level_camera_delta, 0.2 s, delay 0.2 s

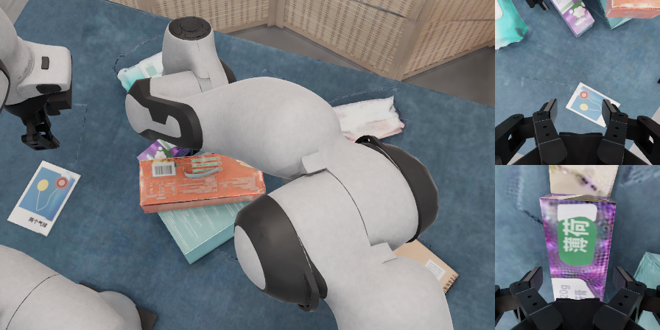R -144 981 460, -16 98 -15, 69 0 -72, 85. L -342 778 388, 0 100 1, 12 1 -99, 55. Camera 1006, 0 93 38, 100 0 0

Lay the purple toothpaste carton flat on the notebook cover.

R501500500500499499471 L500500500500500500501
